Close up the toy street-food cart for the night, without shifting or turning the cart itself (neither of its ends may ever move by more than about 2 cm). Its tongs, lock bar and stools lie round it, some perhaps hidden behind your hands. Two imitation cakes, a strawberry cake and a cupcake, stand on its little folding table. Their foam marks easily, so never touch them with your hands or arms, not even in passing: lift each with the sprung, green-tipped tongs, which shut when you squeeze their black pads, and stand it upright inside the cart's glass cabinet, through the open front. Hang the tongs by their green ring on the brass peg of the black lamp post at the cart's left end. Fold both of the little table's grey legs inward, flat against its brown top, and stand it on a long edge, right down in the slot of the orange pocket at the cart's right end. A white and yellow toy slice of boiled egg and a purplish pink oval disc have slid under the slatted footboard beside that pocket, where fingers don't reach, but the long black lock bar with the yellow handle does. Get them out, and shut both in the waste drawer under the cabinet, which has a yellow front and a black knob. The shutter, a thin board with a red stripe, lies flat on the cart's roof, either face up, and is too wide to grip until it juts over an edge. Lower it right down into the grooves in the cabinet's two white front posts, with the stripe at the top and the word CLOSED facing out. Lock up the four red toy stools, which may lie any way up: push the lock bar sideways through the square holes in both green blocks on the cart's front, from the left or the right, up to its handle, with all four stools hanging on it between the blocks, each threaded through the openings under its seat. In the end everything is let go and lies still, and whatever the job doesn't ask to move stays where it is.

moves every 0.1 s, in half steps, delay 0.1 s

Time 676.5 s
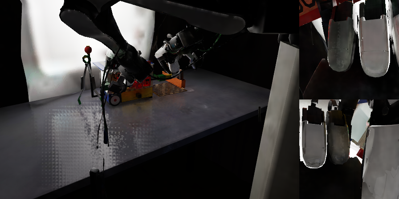C523 R523575500485599507543513410014 L472574472527576559462452579035

R492498494
R492498494
R492498494
R492498494
R492498494
R492498494
R494498495
R494498495
R494498495
R494498495
R495498496
R495498496
R495498496500500503514 L500502497500500500504
R495498496500500503510 L501504496
R495498496499498502527 L502506494500500500519
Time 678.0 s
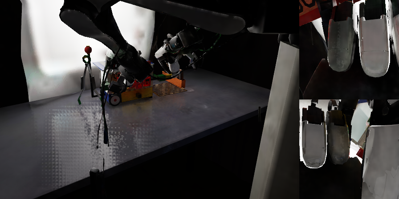C523 R522575499484598506544513411014 L472574472527576559462452579035

R504502501501500498523 L503506492500500500519
R525508513502508494519 L502506494499500502512
R527506517502510494512 L501504496499500502508
R522484511501506496508 L503484492500500500506
